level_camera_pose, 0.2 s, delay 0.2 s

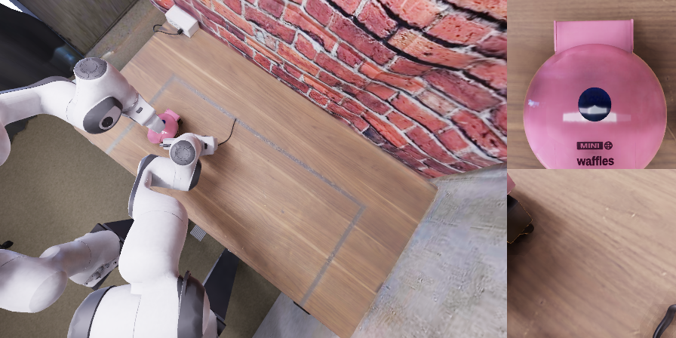R -251 832 234, -18 91 38, 98 17 5, 77. L -395 729 289, -4 100 -5, 81 1 -59, 78. Camera 899, 0 99 14, 100 0 0
R437708308482591538598517505077 L401682322496600495581501441078

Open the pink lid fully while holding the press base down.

R435708311464577553592518536078 L401681321498600497581500442078
